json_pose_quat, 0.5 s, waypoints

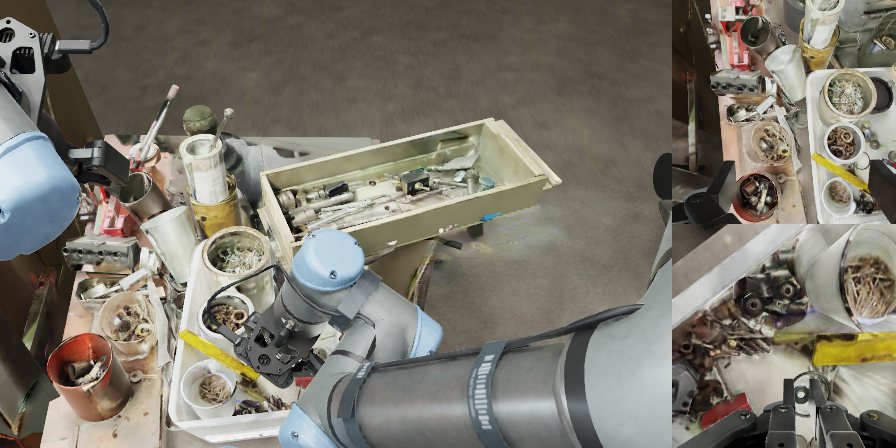R 355 114 62, 10 30 -95, 48 82 31, 12. L 368 308 417, 48 0 -88, 0 -100 0, 87. Camera -106 19 854, 69 0 -72, 1 -100 1
{"right": {"position": [0.355, 0.114, 0.062], "rotation": [0.008, 0.253, 0.954, 0.159], "gripper": 0.012}, "left": {"position": [0.368, 0.308, 0.417], "rotation": [0.001, -0.969, -0.002, -0.246], "gripper": 0.087}}

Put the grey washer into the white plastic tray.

{"right": {"position": [0.357, 0.114, 0.026], "rotation": [0.010, 0.253, 0.955, 0.155], "gripper": 0.000}, "left": {"gripper": 0.088}}
